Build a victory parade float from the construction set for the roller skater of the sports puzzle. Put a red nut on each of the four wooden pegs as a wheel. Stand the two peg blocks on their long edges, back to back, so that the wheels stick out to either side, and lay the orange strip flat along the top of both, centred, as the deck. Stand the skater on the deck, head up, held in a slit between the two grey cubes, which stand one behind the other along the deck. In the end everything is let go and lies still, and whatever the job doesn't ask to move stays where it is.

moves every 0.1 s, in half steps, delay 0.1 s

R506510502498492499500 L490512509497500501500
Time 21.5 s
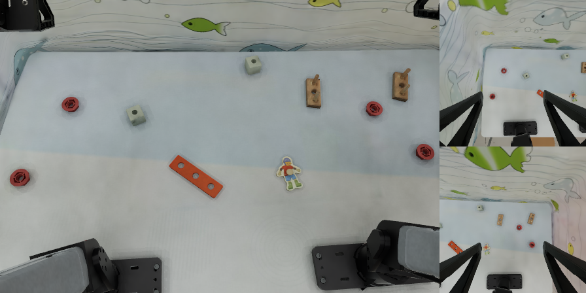C567 R576570326496587549599499511098 L442571314499589546600498506098

R509520503496484499500 L480526518497498503500
R514538507493474497500 L472550528493498502488
R515548512491464497500 L467566530489500502488
R512544513493466497500 L471560526489500502494
R510548514494462498478 L474562524489502502480
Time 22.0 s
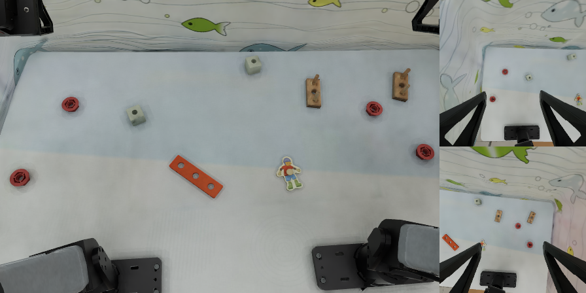C567 R579576326492590543598498521098 L438579318499591542600498507087

R510552514495460496478 L472564524490502505480
R510554514495460496489 L472568524490500505491
R510564514493460495481 L473574522490500505491
R512572513495458496482 L473576520490500503491
R513572511495460496492 L477574517490500503500
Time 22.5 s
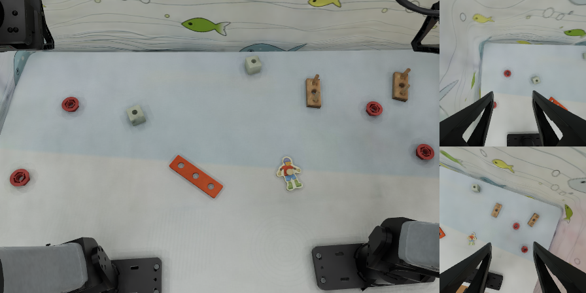C567 R581588329487593535591497541062 L434593324498593537600499507061

R512576509495462496500 L478574513490500503500
R511578511496464494500 L481574512493500502500
R512584509495466496500 L481576512493500502500
R507558505497474497500 L485552505493502502500
R507560503496478499500 L488554504493502502500
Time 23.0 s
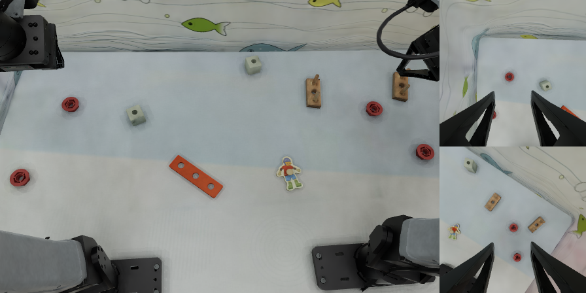C567 R584605331484595527580496560058 L431609327498595532600499507059

R509564505501480498500 L485558507
R509584503497480497500 L485576507495500502500
R505562498496484500500 L489558500493500502500
R505558498496488500500 L489554500
R506558502501490498500 L489550502
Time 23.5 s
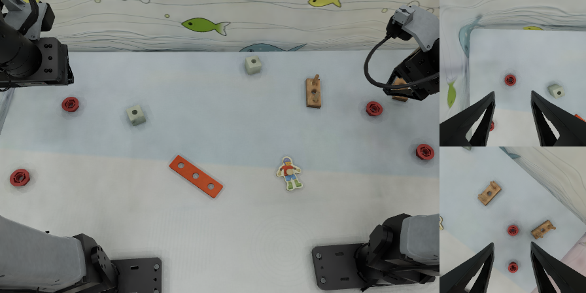C567 R585618331483596524573496568058 L430620329498595530600500507059

R504564500498492499500 L491554501
R504558495496492500500 L493552497
R503538497497494501500 L492534499
R505530498 L493528497
R505528498 L492524499
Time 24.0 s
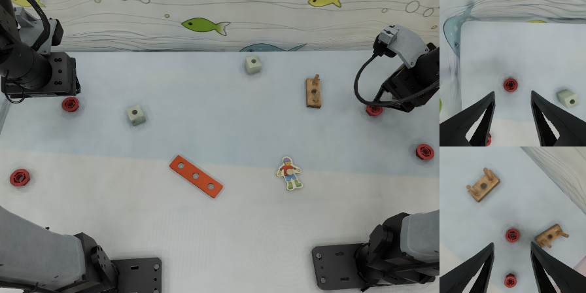C567 R585628332483596522570496571058 L429629330498595530600500507059

R505530498 L492524499
R503528497 L493524497
R503524497 L493522497
R503522497 L493520497
R503522497500498500500 L492520499
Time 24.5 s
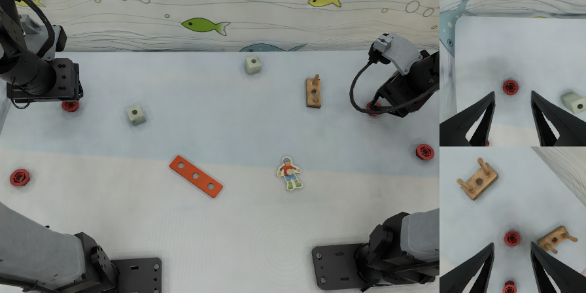C567 R585633332483596523570496571058 L429633330498595530600500507059

R503520497 L492518499
R503516497 L493514497
R505510498 L494510498
R504506500 L494506500
R504506500 L494506500
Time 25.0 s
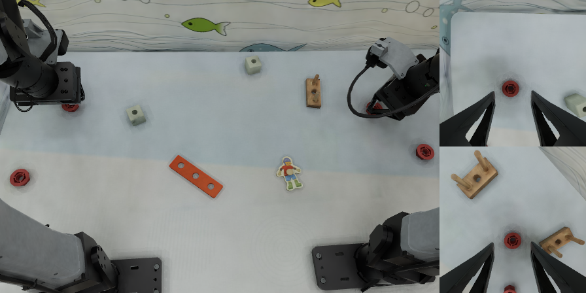C567 R585635332483596523570495572058 L429635329498596529600500507059

R504506500 L494506500
R504506500 L494506500
R503504499 L494504498
L494502498
hold
hold
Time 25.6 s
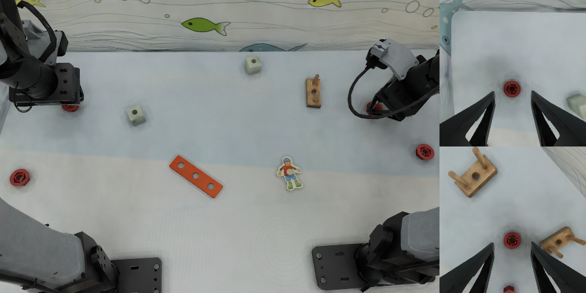C567 R586635332483596522569495572058 L428636329497596529600501507059

hold
hold
R500512500497496501500 L502512501496498499500
R502522501495494502500 L503520503496496499500
R500526500495494502500 L505524504494494498500
R501512503 L506514502498494499500
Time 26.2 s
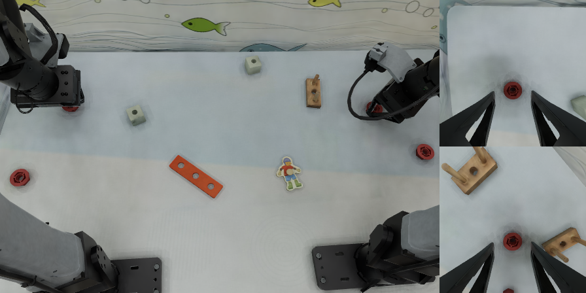C567 R586638331482596520568497573058 L428637329498596528600501507059

R499506504499496502500 L504512501499494497500
R499510502 L504510501499494497500
R499514504499496502500 L506516502497492497500
R499510504499496502500 L506514502497494497500
R497510501497496503500 L506512502497494497500
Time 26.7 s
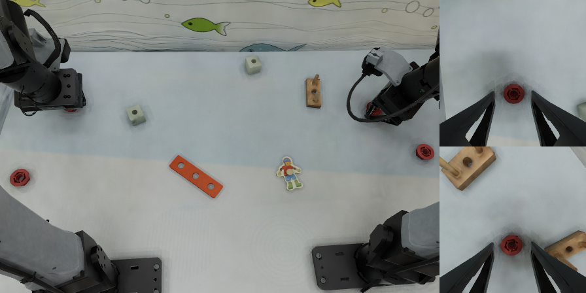C567 R587641332482597518567499575058 L428641329497597526600500510059

R499510502 L506510502499494497500
R499504504 L505506504
R500498506 L506502502
R499496508 L506502502
R497496507 L506500502
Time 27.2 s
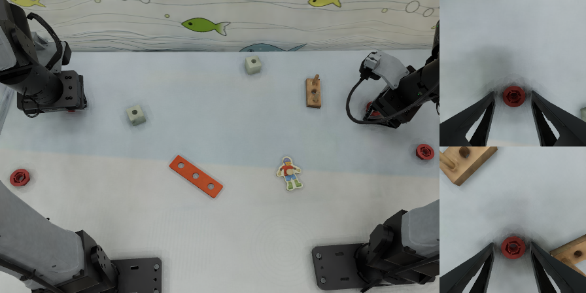C567 R587643331481597516566501575058 L428643329498597525599499512059

R498496506 L506500502
R498494506 L506500502
R498494506 L506500502
R500496506 L506500502
R500496506 L506500502
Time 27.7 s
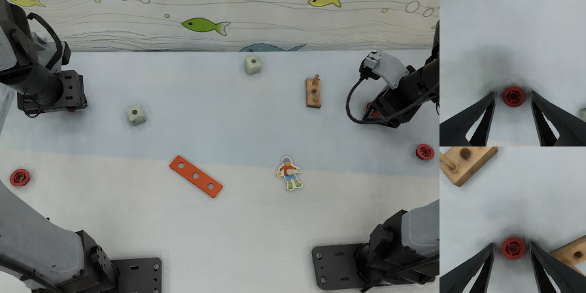C567 R586643331480597516566501576058 L428643329498597525599499513059

R500496504
R502496505
R502496505
R502496505
R502496505
R502496505501498498467 L500500500499500502467
R501496503500498500467 L500500500499500502467
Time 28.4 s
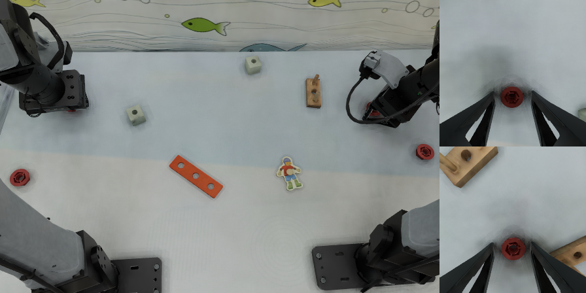C567 R586643331480597516565501576049 L428643329498597525599499513050

R501498503500498500485 L500500500500500500485
R501500498500500500492 L498500499500500500493
R499502497500500500492 L498500499500500500493
R499502497498500499493 L498498499500500500493
R498486493502502501490 L503480499502500501490
R496470492504502500490 L508460501504500500490
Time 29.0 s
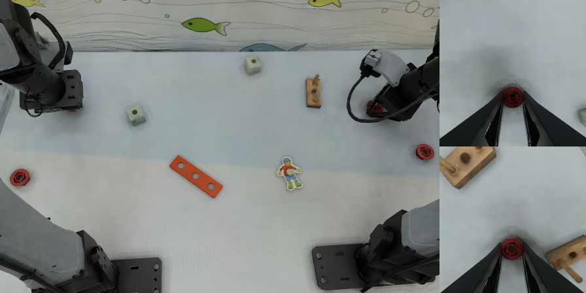C567 R586643332480597517565500576033 L428643329497597524599499513033

R499444497507500498490 L535448503506504500504
R504420506510500497490 L560436512508508501500
R508414518513498494490 L566436518510508502500
R520414531513494494490 L568446517509506499490
R525416535509490493490 L570450520511506500504
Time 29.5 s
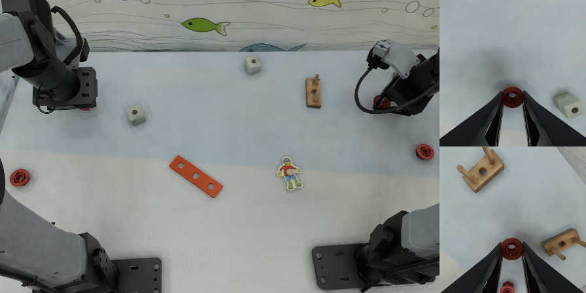C567 R586634331479597515564502576033 L439638328500598522600498507033

R532418540509486493490 L576448520511506500500
R525448531507490494490 L551454519511502500500
R527472529500486494490 L551456519511502500490
R529482530496484494490 L558456522511504500490
R540478543498480493490 L578452520511508500504
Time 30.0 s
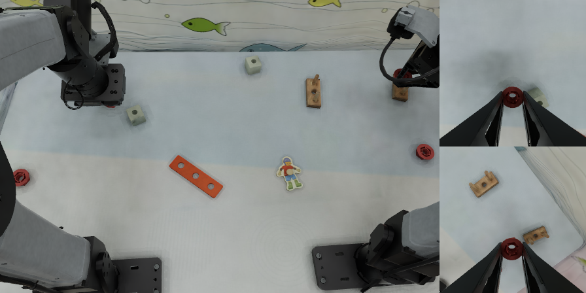C567 R591621337480597515559499581033 L452636328502598521600497501033

R532484529501486492490 L554454522511504500500
R534494530499484491490 L554456522511502500500
R536500530496482492490 L560456522511502500500
R544502542497480490490 L580458519510506497490
R533504525498484493490 L555464518510502497504
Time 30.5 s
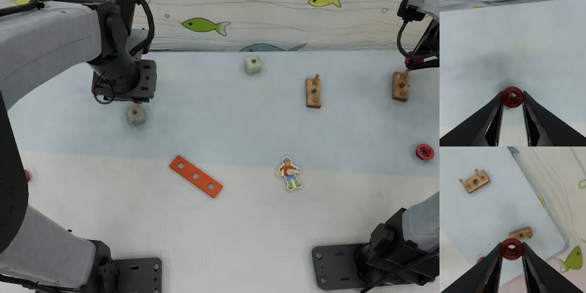C567 R597618345480597512550499586033 L467633329504598522600497494033

R530510522499484491490 L555468518507502498500
R530516522498486493490 L564472517505504498500
R536524528496484492490 L583472518505508498490
R528520517496488492490 L557480513
R522526510498492493490 L556480515503502499504
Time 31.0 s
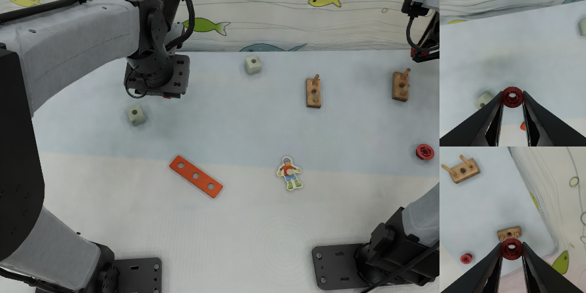C567 R602620350481598510543499590033 L479630331507597523599496488033

R519530507500494496490 L565480516503504499500
R520542510 L584478516505506498500
R516536504 L559480513505504498500
R510534497497500501490 L557480513503502497490
R508532495499502504490 L565480516503504499504
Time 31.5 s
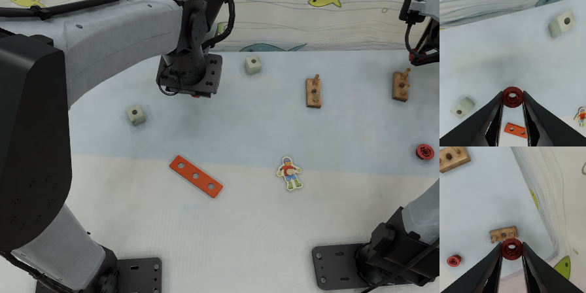C567 R605626353482598509539498592033 L494630331509597522598495482033

R505540491497504507490 L586478515503508497500
R499538487495502509490 L562480512503504497490
R492532486493500508490 L559480513503504497490
R492522488494500504490 L565480514503504497504
R493520489494500504490 L586482515503508497500
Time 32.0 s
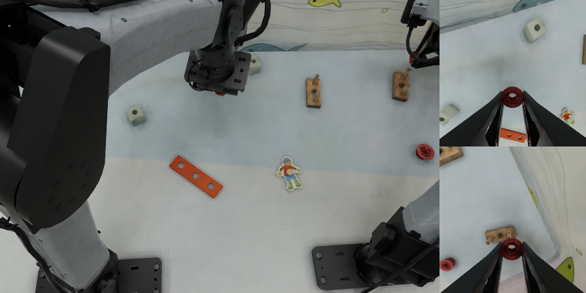C567 R607629353481598510540498592033 L507629332511597521597494477033

R493518489 L562484510503506497490
R493518489 L562484512503506497490
R493516489 L568480513503506497504
R496512492 L579480512503508497500
R499506497 L584482510503508497490
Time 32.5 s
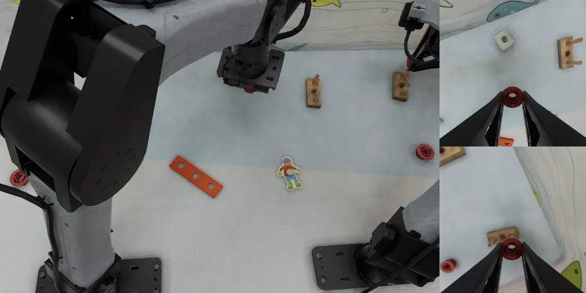C567 R606630352479597508540501592033 L521628333513597520595493470033

L584484510501508496490
L569484511501506496504
L569484509501506496500
L575482511501508496500
L579484510502508494490
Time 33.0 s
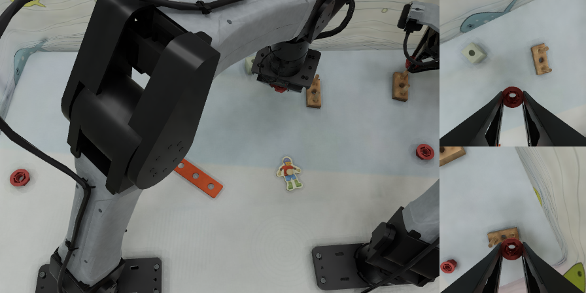C567 R606631352479597508540501592033 L536628334514597518593493465033

L576486507502508494504
L558486505501506496500
L547486505501504496500
L541486505501504496500
L539488504501504496490
